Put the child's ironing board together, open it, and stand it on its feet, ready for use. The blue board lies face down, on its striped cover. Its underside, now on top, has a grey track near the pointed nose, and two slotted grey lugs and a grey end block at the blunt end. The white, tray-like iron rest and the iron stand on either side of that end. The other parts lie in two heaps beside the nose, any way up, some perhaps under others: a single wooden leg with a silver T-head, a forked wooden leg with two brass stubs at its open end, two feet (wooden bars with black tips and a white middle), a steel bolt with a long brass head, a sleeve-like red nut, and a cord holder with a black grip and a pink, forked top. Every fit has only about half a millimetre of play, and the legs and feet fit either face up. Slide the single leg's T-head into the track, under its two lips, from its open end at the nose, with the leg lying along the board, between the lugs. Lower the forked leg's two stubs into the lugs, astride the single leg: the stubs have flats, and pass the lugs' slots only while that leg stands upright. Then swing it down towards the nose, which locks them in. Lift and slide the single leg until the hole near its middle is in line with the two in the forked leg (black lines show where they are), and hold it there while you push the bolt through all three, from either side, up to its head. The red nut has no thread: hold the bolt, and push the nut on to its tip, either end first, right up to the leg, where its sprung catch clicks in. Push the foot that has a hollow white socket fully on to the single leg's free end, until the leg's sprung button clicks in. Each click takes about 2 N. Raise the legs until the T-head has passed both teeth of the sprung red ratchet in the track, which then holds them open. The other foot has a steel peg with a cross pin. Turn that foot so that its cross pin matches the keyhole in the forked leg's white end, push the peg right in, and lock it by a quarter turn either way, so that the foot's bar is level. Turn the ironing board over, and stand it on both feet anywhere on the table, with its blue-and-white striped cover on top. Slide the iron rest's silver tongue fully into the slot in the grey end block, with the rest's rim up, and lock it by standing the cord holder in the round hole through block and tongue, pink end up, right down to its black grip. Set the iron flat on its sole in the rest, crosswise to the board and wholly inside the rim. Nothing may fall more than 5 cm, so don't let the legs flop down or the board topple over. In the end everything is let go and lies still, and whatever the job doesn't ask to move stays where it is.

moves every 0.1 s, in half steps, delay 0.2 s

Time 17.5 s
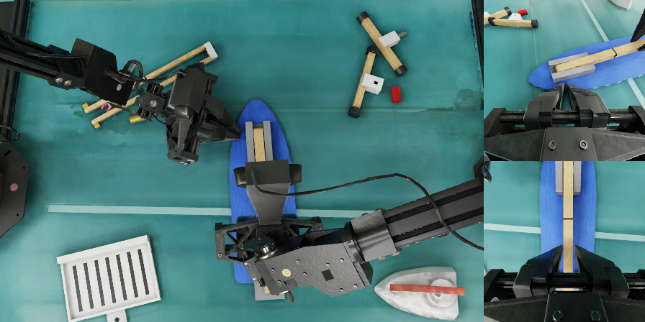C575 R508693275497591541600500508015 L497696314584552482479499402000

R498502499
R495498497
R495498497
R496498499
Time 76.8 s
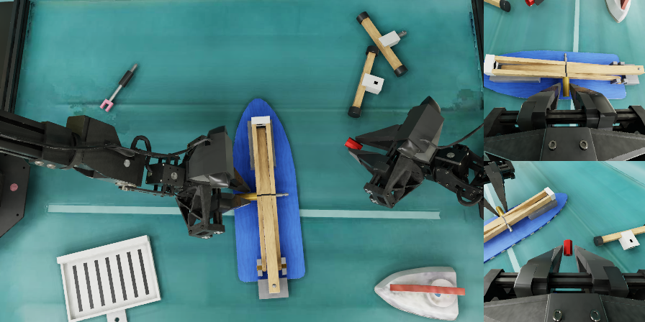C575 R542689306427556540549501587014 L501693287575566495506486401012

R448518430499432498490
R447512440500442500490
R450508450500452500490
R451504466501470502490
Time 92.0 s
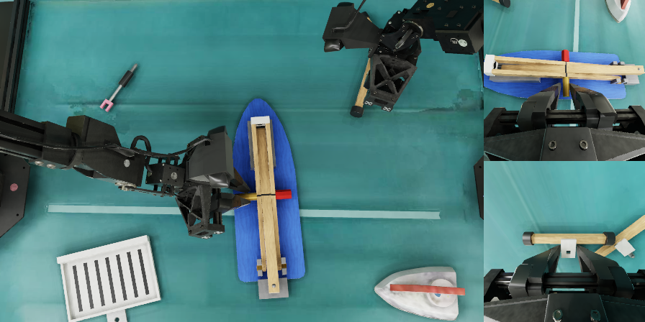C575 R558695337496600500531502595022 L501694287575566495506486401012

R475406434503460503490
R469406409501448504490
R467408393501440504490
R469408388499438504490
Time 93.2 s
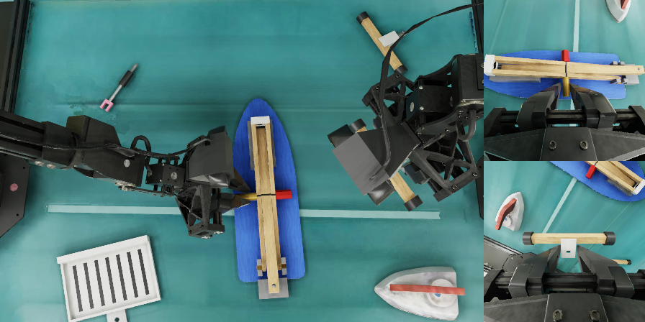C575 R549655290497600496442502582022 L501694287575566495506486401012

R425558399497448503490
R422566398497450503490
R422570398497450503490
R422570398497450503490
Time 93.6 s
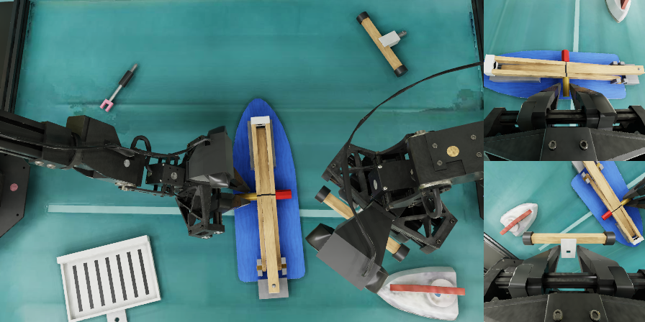C575 R539662272499600495419503558022 L501694287575566495506486401012

R422570398497450503490
R422570396497450505490
R422568396497450505490
R424568395495448504490
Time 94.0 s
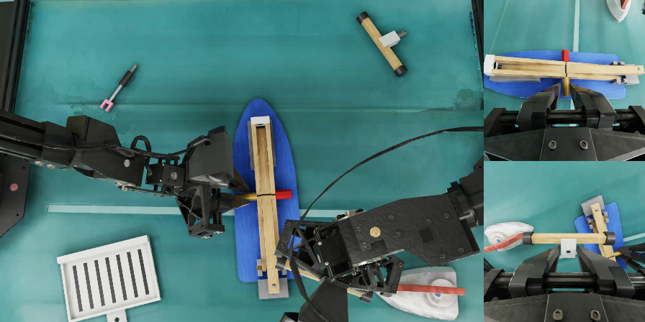C575 R527677256502600494405503530022 L501694287575566495506486401012

R432558411495456504490
R443548427497464503490
R460524462497478505490
R474504489497488505490
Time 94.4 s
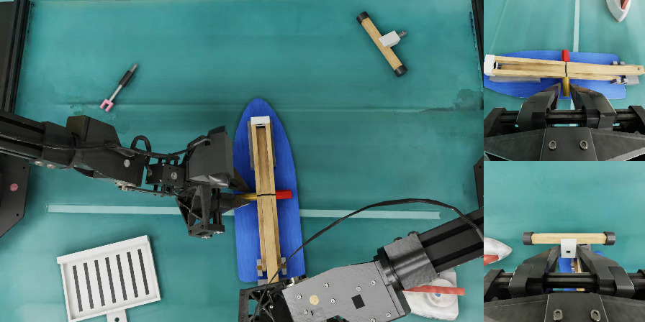C575 R515691241504600494400504501022 L501694287575566495506486401012

R482492509497496505490
R482488518
R485486519
R490488515
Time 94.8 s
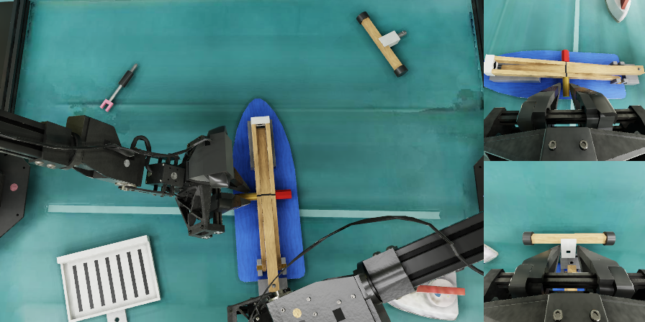C575 R512694239504600494400503492022 L501694287575566495506486401012

R497488505
R496484501
R499486496
R497484497
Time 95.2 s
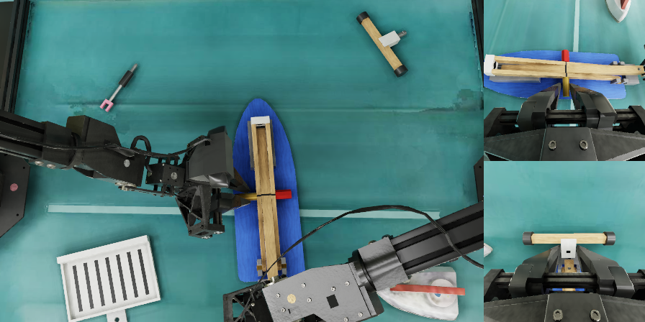C575 R511695242503600494400503493022 L501694287575566495506486401012

R495484497
R495484497
R497484497
R497484497
R498490499
R499494496
hold
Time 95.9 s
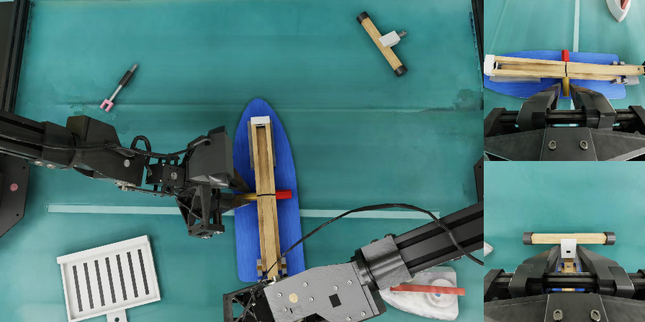C575 R511693242502600494400502493022 L501694287575566495506486401012

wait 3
R498500501
hold
R499500502498498501490
R498500507
R496498507
R497500511
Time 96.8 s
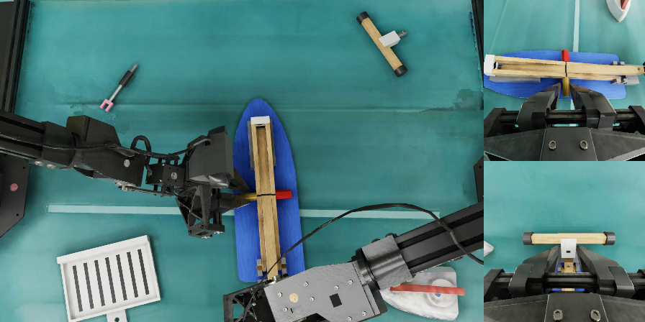C575 R511693242502600493400502492022 L501694287575566495506486401012

R497500511
R499500511
R501500510
R501502512
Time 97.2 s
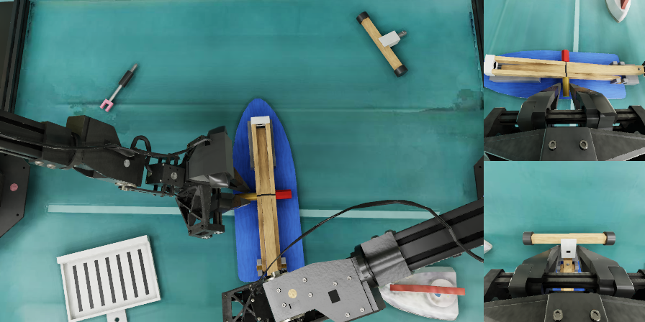C575 R510693243502600493400501492022 L501694287575566495506486401012

R503504510
R503504510
R501504510
R503504512
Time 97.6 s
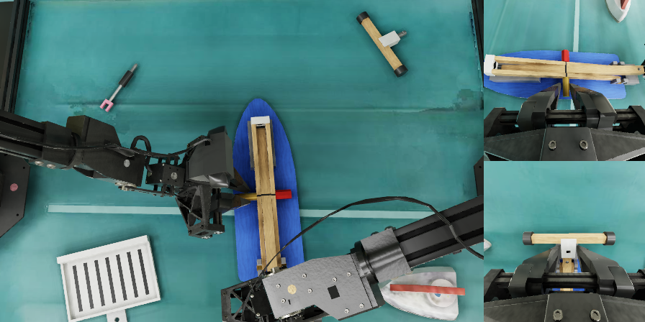C575 R510692244502600493400501492022 L501694287575566495506486401012

R503504510
R503504512
R505504509
R502504508
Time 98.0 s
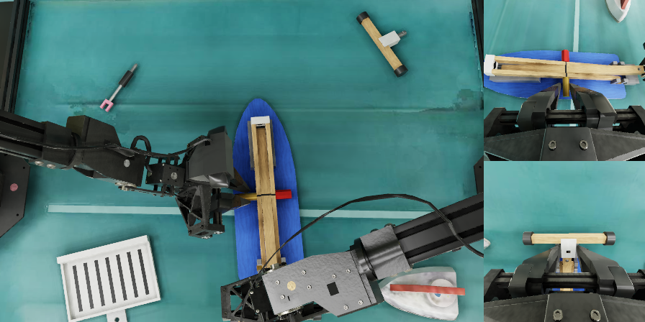C575 R510693245502600493400501492022 L501694287575566495506486401012

R504504505
R504506505
R504504505
R501502504
R501502504
hold
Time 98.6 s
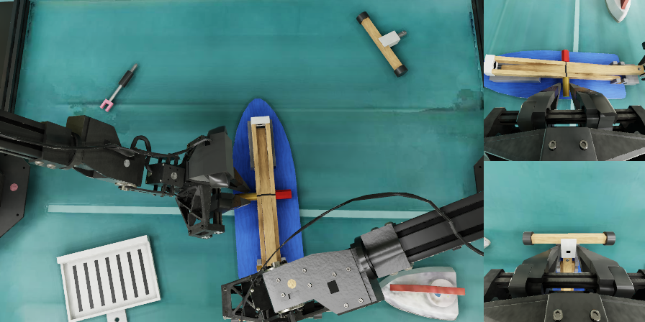C575 R510693245502600493400501492022 L501694287575566495506486401012

hold
hold
hold
hold
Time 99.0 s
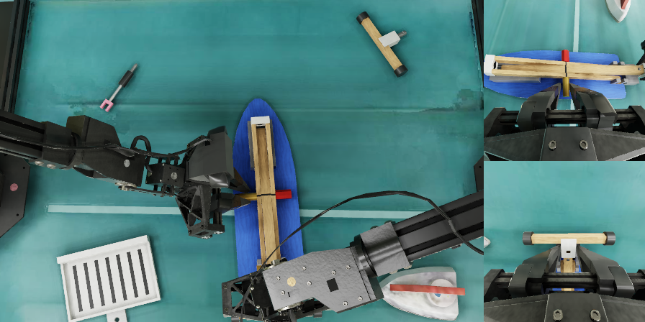C575 R510693246502600493400501492022 L501694287575566495506486401012

R500500500
hold
R498498501
hold
R496498501
R499500502
R499498504
R501500504
R500500506
R502500506
R503500512
R501500512
R500500515
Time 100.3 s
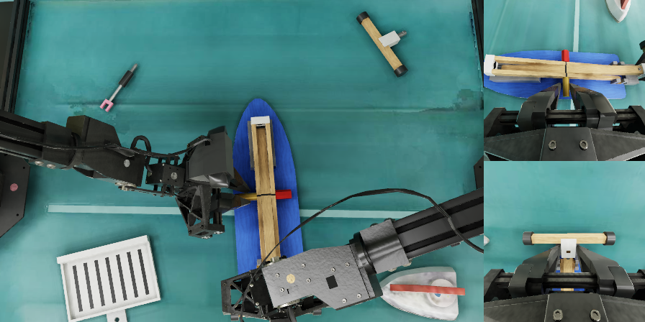C575 R510693247502600493400501492022 L501694287575566495506486401012

R499502517
R500502521
R498502523
R500502521
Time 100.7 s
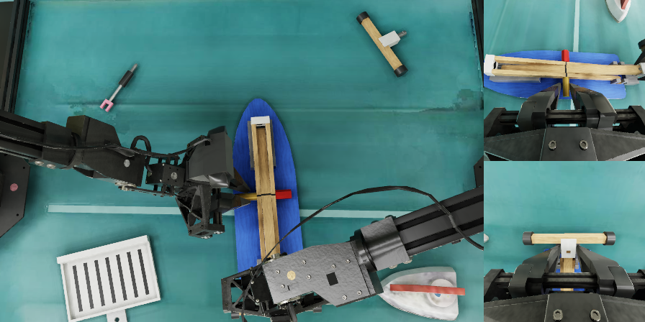C575 R510693248502600493400501491022 L501694287575566495507486401012

R500500515
R500500508
R502502506
R501502504
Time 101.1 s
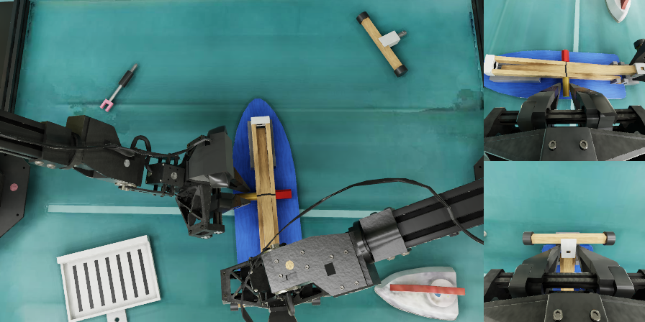C575 R510693250502600493400501492022 L501694287575566495507486401012

R503502503
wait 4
L500500500500502500539
L500500500500502500539
L500498500499500498530
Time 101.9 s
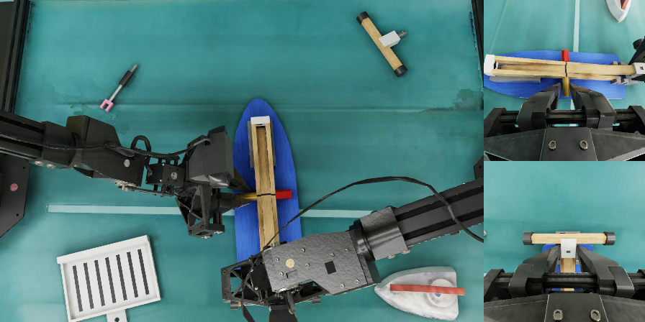C575 R510693251502600493400501492022 L501694287575566495506486401015

L499500502500500500510
hold
hold
L497504503
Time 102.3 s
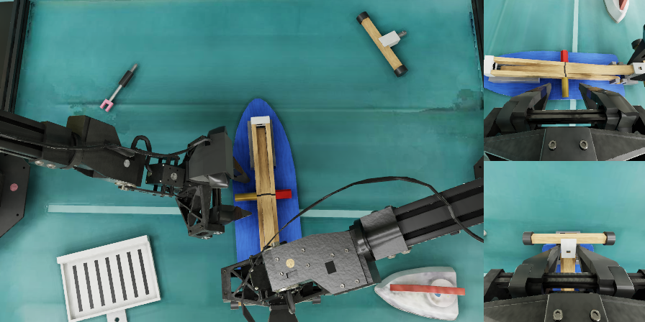C575 R510693251502600493400501492022 L501693286575566495506486401048

hold
L498502501502498499500
L494506500510498497500
L490510495518500497500
L486514489520500496500
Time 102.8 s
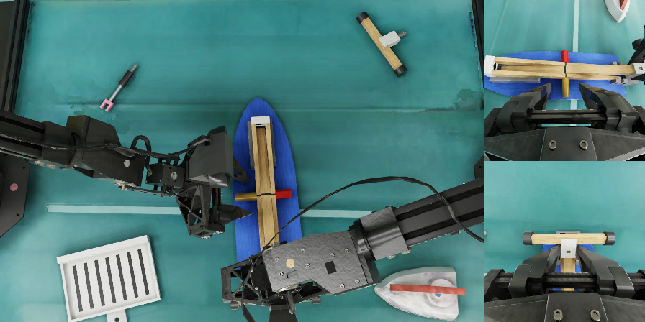C575 R510693251502600493400501492022 L501693287575566496506487401048

L484522488516498499500
L486526494511498501500
L486526496
R498494501496500501490 L488524495
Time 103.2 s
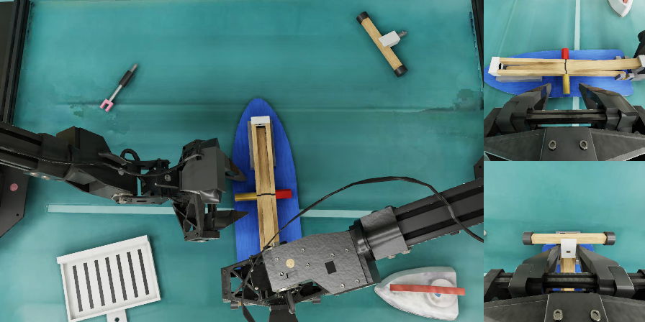C575 R510693251502600493400501492022 L500694287577563503506498400048

R501490502494500500490 L490522495
R498470501485500500490 L493516492
R499454498481502499490 L493514492
R498440499475502499490 L493512492
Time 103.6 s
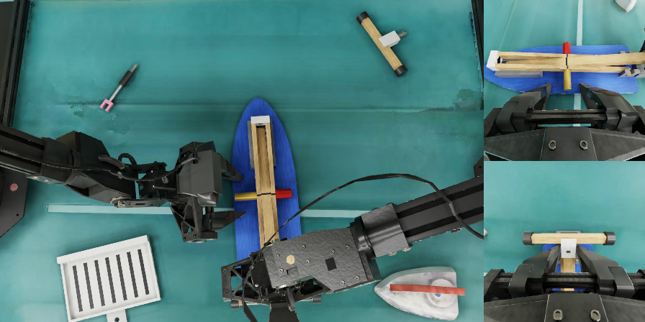C575 R510692251502600491400501491022 L499696287577563505507499400048

R498432499470502498490 L493514492
R496430499468504499490 L493512492
R494426500466504499490 L495512491
R489424499466504499490 L493512492
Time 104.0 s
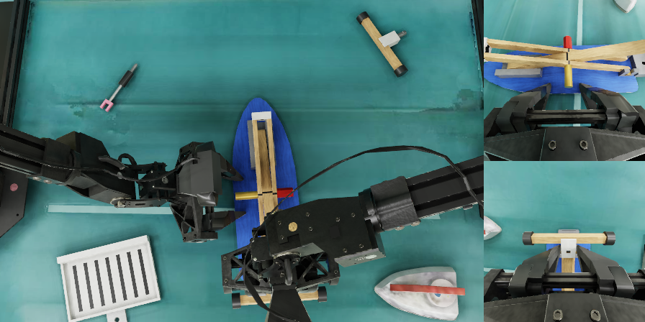C575 R511683251504597476400502491022 L499696287578563505507499400048

R487422500465502500490 L492512494
R488426501466502499490 L491512492
R488428501467502501490 L491512492
R488438503469504501490 L496510493
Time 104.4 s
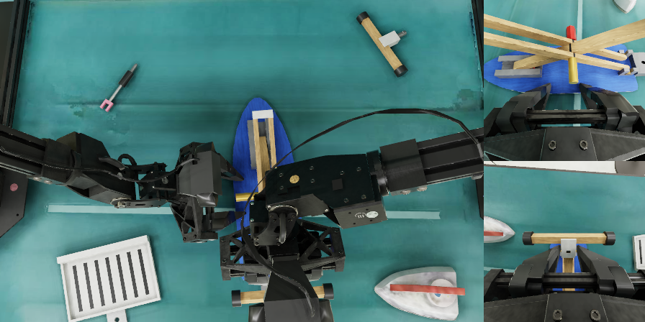C575 R511672251506591458400502491022 L499696287578563505507499400049

R490444503473502502490 L494510493
R490450501478502502490 L493510492
R488454503480502502490 L493510492
R488458503480502502490 L496508493
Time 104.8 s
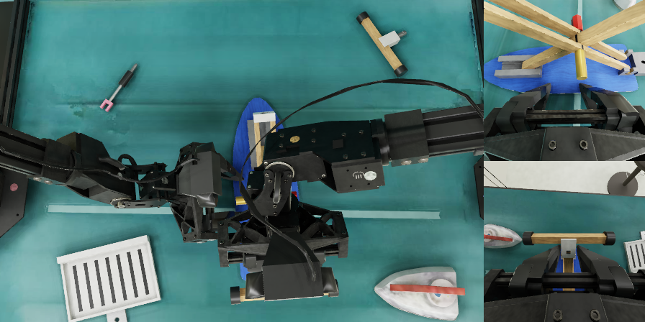C575 R511663251507583444400502491022 L499696287578563505507500400049

R488460503480502502490 L494510493
R488466503484504503490 L491512492
R490472503488502503490 L494510493
R488478503493502504490 L494510493
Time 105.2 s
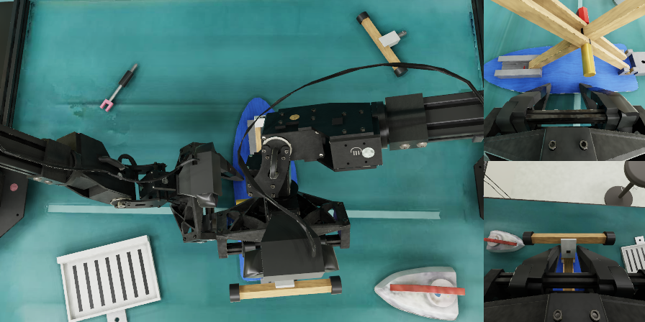C575 R511658251508576436400502491022 L499696287578562505507500400049

R490484503 L494510493
R490486501 L493510492
R488486501 L494510493
R488486501 L494508493
